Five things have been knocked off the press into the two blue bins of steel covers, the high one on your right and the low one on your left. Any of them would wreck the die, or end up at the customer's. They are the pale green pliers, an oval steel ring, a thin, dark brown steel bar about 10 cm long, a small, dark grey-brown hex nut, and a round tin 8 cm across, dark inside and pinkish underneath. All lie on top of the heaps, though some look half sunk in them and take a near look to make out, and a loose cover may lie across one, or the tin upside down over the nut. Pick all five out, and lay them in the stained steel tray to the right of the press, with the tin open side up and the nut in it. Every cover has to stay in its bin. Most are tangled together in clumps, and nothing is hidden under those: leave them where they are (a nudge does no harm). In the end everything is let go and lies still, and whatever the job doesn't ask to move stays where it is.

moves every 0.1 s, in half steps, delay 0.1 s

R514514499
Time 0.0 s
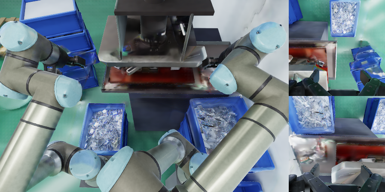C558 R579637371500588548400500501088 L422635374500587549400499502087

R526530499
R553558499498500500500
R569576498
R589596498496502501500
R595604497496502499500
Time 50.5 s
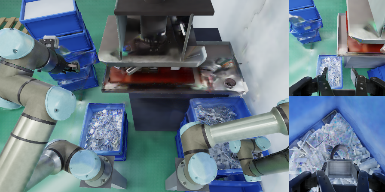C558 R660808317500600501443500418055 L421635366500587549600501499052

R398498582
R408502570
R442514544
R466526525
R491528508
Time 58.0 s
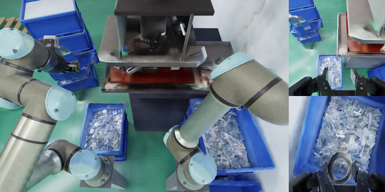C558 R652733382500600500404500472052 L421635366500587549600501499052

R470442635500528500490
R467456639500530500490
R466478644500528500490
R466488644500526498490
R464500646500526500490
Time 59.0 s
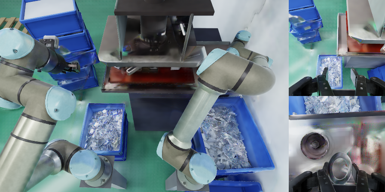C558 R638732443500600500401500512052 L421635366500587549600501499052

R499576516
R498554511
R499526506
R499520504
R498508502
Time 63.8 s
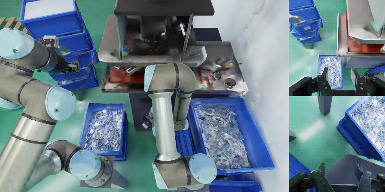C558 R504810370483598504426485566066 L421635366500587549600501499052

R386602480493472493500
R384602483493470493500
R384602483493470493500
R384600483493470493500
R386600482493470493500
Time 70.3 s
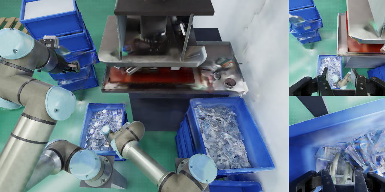C558 R423900356505599485404509527041 L421635366500587549600501499052

R509408514
R517380523
R548362523503508504490
R570364525506516507490
R600376519506522509490
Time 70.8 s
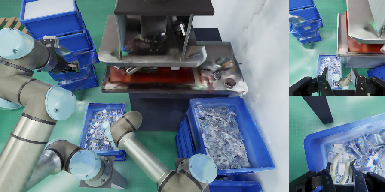C558 R429879359504599486405508529041 L421635366500587549600501499052

R609386517506520509490
R617392515508520509490
R617392515508520509490
R619392515508520509490
R619392515506520509490
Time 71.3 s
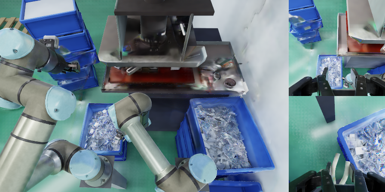C558 R455853361495600491411499545041 L421635366500587549600501499052

R619392515508520509490
R619394515508520509490
R618394517507520507490
R618394517506520507490
R618392519506520507490
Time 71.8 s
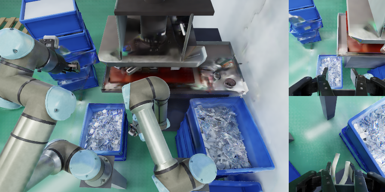C558 R486827364488599499420491559041 L421635366500587549600501499052

R620392518508518509490
R618392519508518509490
R618392519508516509490
R619390521506516507490
R619390521506514507490
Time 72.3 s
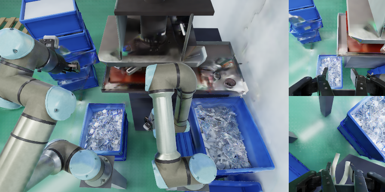C558 R511804367482598505429483569041 L421635366500587549600501499052

R618392519506514507490
R618392519506514509490
R619390521506514507490
R617390523506514507490
R617390523507514507490
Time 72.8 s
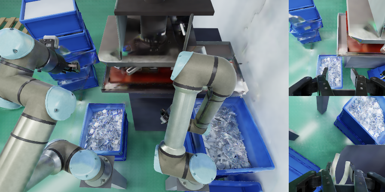C558 R538779371477597511438477575041 L421635366500587549600501499052

R617390521507514507490
R619390521507514507490
R619390521506514507490
R619388523506516507490
R619388523506516507490
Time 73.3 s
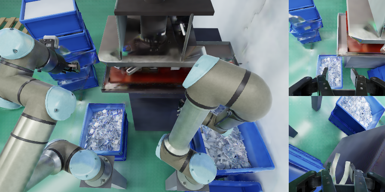C558 R567752376473594519450469581041 L421635366500587549600501499052

R619392531507516507490
R621396541507514507490
R617408564499520504490
R618420578488526500490
R608442600472534493490
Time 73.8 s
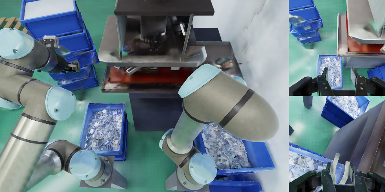C558 R594730388472593524465467588041 L421635366500587549600501499052

R600456612463538489490
R589472629459538488490
R584480632459538488490
R576506632461536490490
R571526628463536487490
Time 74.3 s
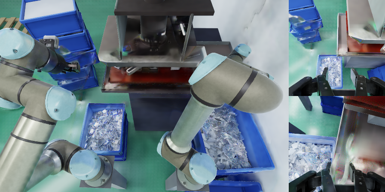C558 R615723416485599500491499600041 L421635366500587549600501499052

R545572589478522492490
R521598555491508496490
R502592520
R501564514
R501532506
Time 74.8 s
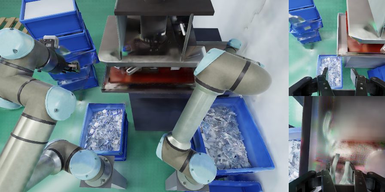C558 R621740429488599491501509600041 L421635366500587549600501499052

R501522504
R500510500
R500504500
hold
hold
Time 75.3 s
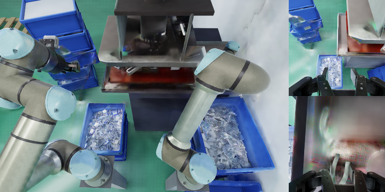C558 R621744429488599492501509600041 L421635366500587549600501499052

hold
R500498500500500500514
R500498500500500500514
R502478502500500500514
R505460505500500500509
R511422504
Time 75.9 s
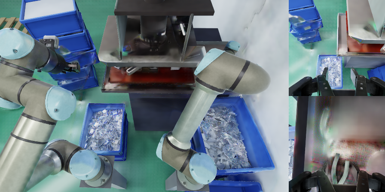C558 R621741430487599491501509600055 L421635366500587549600501499052

R515400503
R510384467
R503392434
R494416391
R491438375
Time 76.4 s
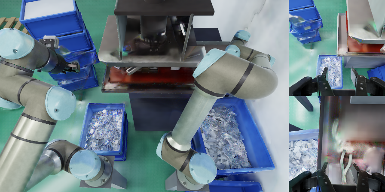C558 R623720422487599491501509600055 L421635366500587549600501499052

R499448365
R512442369
R524444385
R527448401
R525462430
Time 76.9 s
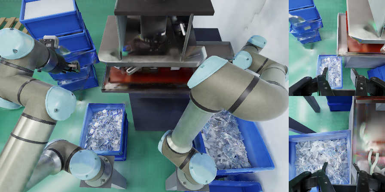C558 R624707394488599492501509600055 L421635366500587549600501499052

R518472449
R507488476
R502496489
hold
hold
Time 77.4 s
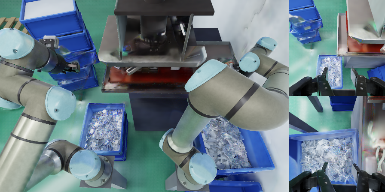C558 R627702386488599492501509600055 L421635366500587549600501499052

hold
hold
hold
hold
hold
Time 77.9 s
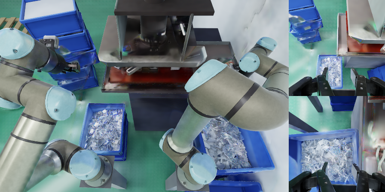C558 R627703385488599491501509600055 L421635366500587549600501499052

hold
hold
hold
hold
hold
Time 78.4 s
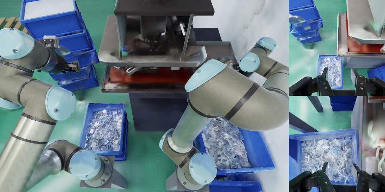C558 R627703385488599491501509600055 L421635366500587549600501499052

done
